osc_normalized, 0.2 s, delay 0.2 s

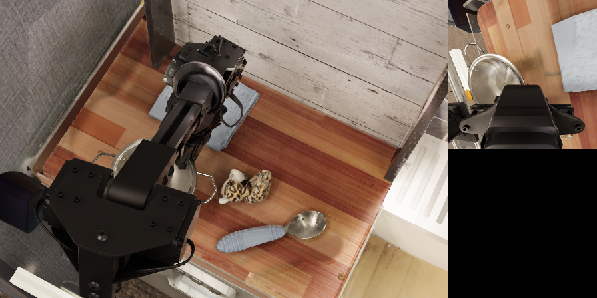R 284 73 65, -40 14 -91, 86 -28 -42, 8. Camera 26 -118 864, 33 18 -93, 47 -88 0

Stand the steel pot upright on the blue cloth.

[0.070, -0.011, -0.003, -0.009, -0.003, -0.200, 1.00]
